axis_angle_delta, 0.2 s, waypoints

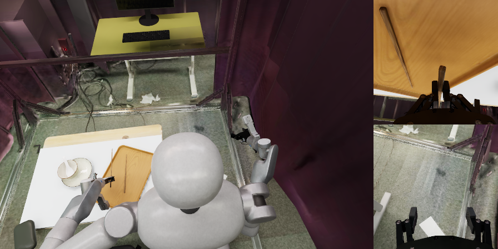R 462 -329 162, 77 22 -60, 27 -96 -1, 69. L 306 428 62, 49 -8 -87, -3 99 -11, 6. Camera -161 12 1260, 54 -4 -84, -11 -99 -2

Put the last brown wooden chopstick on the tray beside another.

left position: -1.6 -3.3 -1.6; rotation: 0.30 0.17 -0.94 5.9; gripper: 0.0
